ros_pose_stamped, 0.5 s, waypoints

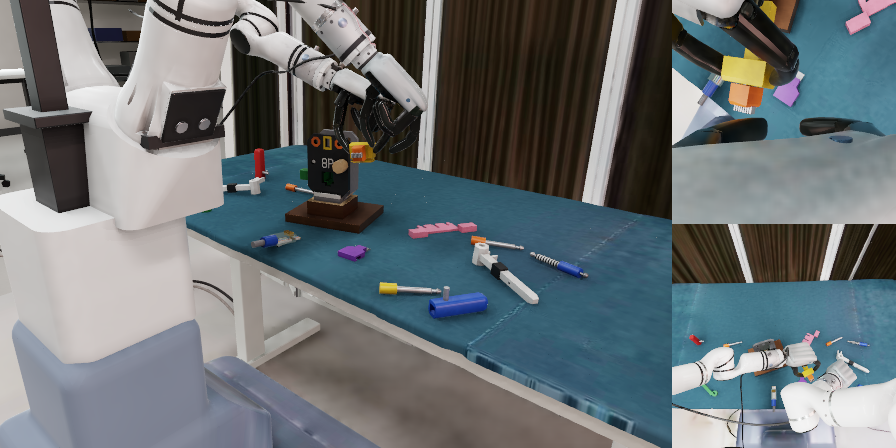R 332 -163 207, 19 43 -88, 55 -79 -26, 24, tips -10 98 119, -26 118 148, -24 69 86, -40 74 73, -55 78 62. L 348 -108 193, -41 -26 -88, 38 -92 9, 39, tips -12 93 124, 3 128 151, 10 72 83, 28 75 80, 45 79 71. Camera -314 -648 377, 70 63 -35, 67 -74 0
right_pose: {position: {x: 0.3323, y: -0.1633, z: 0.2075}, orientation: {x: -0.934, y: -0.263, z: -0.154, w: 0.184}}
right_gripper: {position: 0.0241}
right_thumb: {thumb_x: -0.0097, thumb_y: 0.0983, thumb_z: 0.1189}
right_index: {index_x: -0.0256, index_y: 0.1179, index_z: 0.1476}
right_middle: {middle_x: -0.0239, middle_y: 0.0688, middle_z: 0.0860}
right_ring: {ring_x: -0.0395, ring_y: 0.0744, ring_z: 0.0734}
right_little: {little_x: -0.0553, little_y: 0.0775, little_z: 0.0620}
left_pose: {position: {x: 0.3481, y: -0.1079, z: 0.1932}, orientation: {x: 0.952, y: 0.180, z: -0.230, w: 0.093}}
left_gripper: {position: 0.0387}
left_thumb: {thumb_x: -0.0120, thumb_y: 0.0926, thumb_z: 0.1236}
left_index: {index_x: 0.0028, index_y: 0.1281, index_z: 0.1514}
left_middle: {middle_x: 0.0102, middle_y: 0.0724, middle_z: 0.0832}
left_ring: {ring_x: 0.0284, ring_y: 0.0752, ring_z: 0.0799}
left_little: {little_x: 0.0450, little_y: 0.0795, little_z: 0.0707}

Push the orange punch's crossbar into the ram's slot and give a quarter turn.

right_pose: {position: {x: 0.3820, y: -0.1587, z: 0.2262}, orientation: {x: -0.909, y: -0.308, z: -0.210, w: 0.185}}
right_gripper: {position: 0.0348}
right_thumb: {thumb_x: -0.0099, thumb_y: 0.0980, thumb_z: 0.1195}
right_index: {index_x: -0.0257, index_y: 0.1186, index_z: 0.1478}
left_pose: {position: {x: 0.3468, y: -0.0882, z: 0.2035}, orientation: {x: 0.977, y: 0.118, z: -0.112, w: 0.135}}
left_gripper: {position: 0.0000}
left_thumb: {thumb_x: -0.0120, thumb_y: 0.0925, thumb_z: 0.1237}
left_index: {index_x: 0.0029, index_y: 0.1274, index_z: 0.1513}
